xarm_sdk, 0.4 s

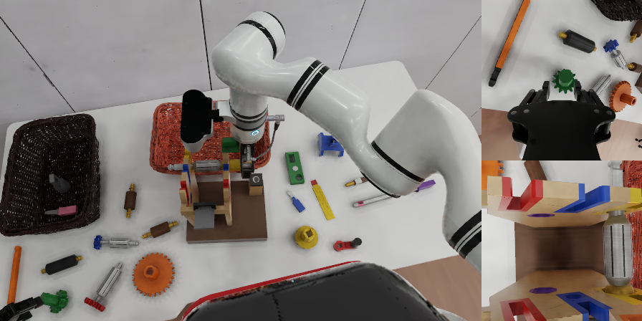R 404 -35 179, 2 1 -100, 99 -16 2, 35. L 230 448 69, 35 -39 -85, 36 -78 50, 36. Camera 112 38 792, 44 -10 -89, -21 -98 0
right.set_servo_cartesian([404.0, -35.0, 179.3, 179.1, -0.7, 80.6])
right.set_gripper_position(502)
left.set_servo_cartesian([229.8, 447.8, 69.4, 149.5, -7.6, 29.4])
left.set_gripper_position(518)

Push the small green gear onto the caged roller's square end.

right.set_servo_cartesian([404.0, -32.0, 180.0, 179.1, -1.4, 80.9])
right.set_gripper_position(0)
left.set_servo_cartesian([233.5, 444.6, 71.1, 149.4, -7.4, 29.1])
